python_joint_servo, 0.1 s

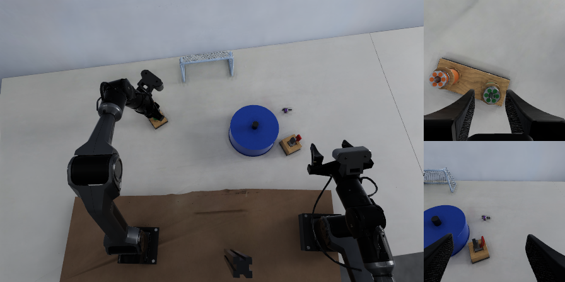R joints 1 22 -13 2 21 -1, 210 -288 234, 89 3 -46, 3 -100 -1, 82. L joints 5 112 -83 -14 52 48, 434 229 95, 22 -20 -95, -68 -73 -1, 37. Camera -11 44 991, 33 -1 -95, -7 -100 -1
right.servo_j([0.016, 0.391, -0.230, 0.037, 0.373, -0.021])
right.gripper.move(0.082)
left.servo_j([0.087, 1.960, -1.448, -0.247, 0.913, 0.843])
left.gripper.move(0.037)

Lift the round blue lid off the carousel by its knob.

right.servo_j([0.143, 0.685, -0.430, -0.008, 0.450, 0.034])
right.gripper.move(0.067)
left.servo_j([0.088, 1.942, -1.454, -0.244, 0.932, 0.820])
left.gripper.move(0.038)
